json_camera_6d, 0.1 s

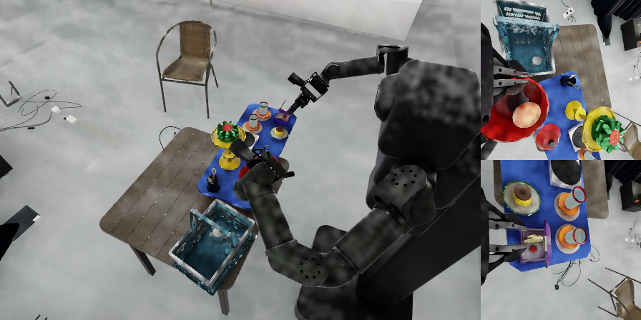R 266 -262 1519, -49 44 75, 46 -60 65, 27. L 15 91 1043, -32 35 88, 68 -56 48, 7. Camera 1192, 0 -66 -75
{"right": {"position": [0.266, -0.262, 1.519], "rotation": [-0.736, -0.670, -0.095, 0.463, -0.601, 0.651], "gripper": 0.027}, "left": {"position": [0.015, 0.091, 1.043], "rotation": [-0.662, -0.747, 0.058, 0.676, -0.562, 0.477], "gripper": 0.007}}

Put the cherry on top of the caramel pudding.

{"right": {"position": [0.269, -0.256, 1.523], "rotation": [-0.727, -0.677, -0.110, 0.459, -0.600, 0.655], "gripper": 0.026}, "left": {"position": [0.013, 0.090, 1.041], "rotation": [-0.661, -0.748, 0.055, 0.675, -0.561, 0.480], "gripper": 0.000}}
